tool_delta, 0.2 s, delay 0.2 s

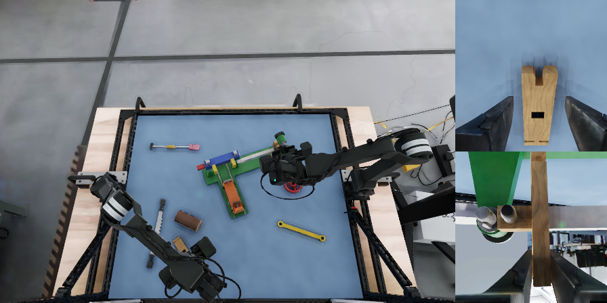R 169 891 431, -29 51 81, -94 0 -34, 12. L -148 999 60, -15 97 21, -79 0 -61, 40. Camera 1031, -1 91 42, 100 1 0

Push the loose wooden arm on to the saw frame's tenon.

R500500500500500500488 L499500507500500501501
